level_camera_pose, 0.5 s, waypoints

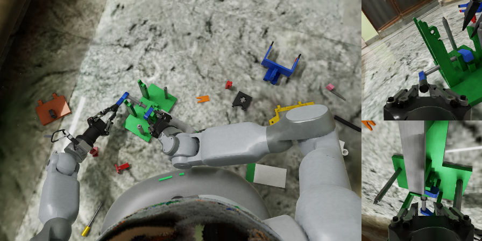R -107 1146 304, -39 73 56, -52 33 -79, 31. L -253 1190 344, 47 37 80, 67 45 -59, 19. Camera 1261, 0 97 24, 100 0 0
R473787326461573556448533421031 L437797336547537580567545441019

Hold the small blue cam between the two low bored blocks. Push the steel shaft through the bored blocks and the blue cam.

R473786326461573556448533421031 L439797335547537580567544440000
